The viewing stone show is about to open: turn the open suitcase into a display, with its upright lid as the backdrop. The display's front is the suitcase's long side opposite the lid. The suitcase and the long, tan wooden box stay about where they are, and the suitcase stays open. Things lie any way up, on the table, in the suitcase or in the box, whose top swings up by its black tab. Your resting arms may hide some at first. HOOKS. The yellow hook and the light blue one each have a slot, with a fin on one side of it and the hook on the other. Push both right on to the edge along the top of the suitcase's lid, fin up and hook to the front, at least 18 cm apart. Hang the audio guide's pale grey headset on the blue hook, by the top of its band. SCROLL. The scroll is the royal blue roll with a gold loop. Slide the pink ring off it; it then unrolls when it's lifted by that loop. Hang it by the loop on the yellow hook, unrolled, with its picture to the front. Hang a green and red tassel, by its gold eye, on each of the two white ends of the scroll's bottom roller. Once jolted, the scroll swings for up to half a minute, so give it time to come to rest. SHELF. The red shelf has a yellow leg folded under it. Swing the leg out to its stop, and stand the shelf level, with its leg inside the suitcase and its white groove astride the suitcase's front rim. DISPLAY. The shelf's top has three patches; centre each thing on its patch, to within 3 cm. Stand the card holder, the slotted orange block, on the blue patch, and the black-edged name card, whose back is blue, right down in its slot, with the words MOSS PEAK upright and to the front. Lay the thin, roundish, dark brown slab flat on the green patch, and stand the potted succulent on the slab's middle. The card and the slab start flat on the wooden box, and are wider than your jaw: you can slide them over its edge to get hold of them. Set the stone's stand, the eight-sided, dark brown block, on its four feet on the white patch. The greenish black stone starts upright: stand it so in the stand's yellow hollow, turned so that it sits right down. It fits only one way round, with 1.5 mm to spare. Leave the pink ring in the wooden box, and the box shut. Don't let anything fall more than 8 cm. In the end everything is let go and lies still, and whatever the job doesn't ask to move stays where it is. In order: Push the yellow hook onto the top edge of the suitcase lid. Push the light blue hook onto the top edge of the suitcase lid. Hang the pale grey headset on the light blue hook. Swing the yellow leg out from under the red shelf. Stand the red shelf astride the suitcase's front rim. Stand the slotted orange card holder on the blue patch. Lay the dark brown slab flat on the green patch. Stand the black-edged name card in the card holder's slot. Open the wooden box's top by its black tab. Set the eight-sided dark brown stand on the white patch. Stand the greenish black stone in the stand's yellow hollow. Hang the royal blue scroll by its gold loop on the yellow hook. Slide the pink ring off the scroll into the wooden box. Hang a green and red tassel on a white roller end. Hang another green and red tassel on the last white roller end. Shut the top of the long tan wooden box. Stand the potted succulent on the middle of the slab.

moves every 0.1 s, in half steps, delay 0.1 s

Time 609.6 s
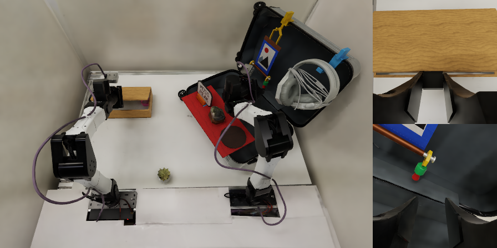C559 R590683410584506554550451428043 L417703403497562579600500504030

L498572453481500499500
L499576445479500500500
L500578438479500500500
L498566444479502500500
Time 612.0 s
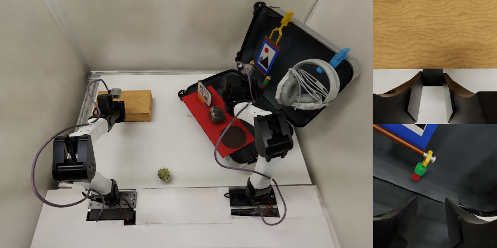C559 R590683411584506554550451428043 L418718392498569572600500504030

L499510489
L499506494
L498506497
L498506497
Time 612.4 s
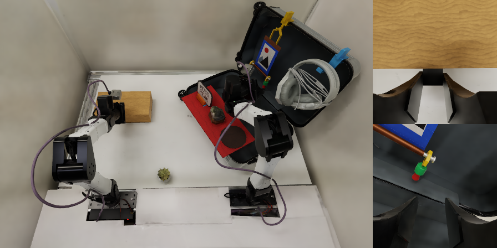C559 R590683411584506554550451428043 L418718391498570572600500504030

L498506497
L498506497
L500506496
L500506496
R483490507505492504500 L500506496497500499525
R468480516509484508500 L500506496497500499525
R446464526514474513505 L501490497502500499520
R428448531519468517505 L500450525519500501500
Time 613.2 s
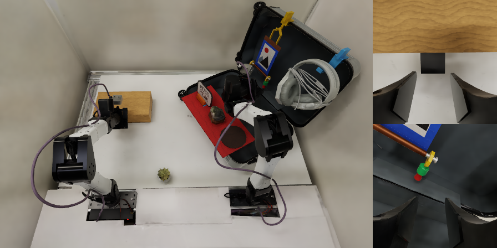C559 R587682412581507558554453430044 L418725383498579561600499504054

R435446528518470515500 L500436537526500501500
R433436520520468519500 L499422531529500502500
R431428516520468519500 L498414522529500502500
R435430511520470519500 L497418520526500501500
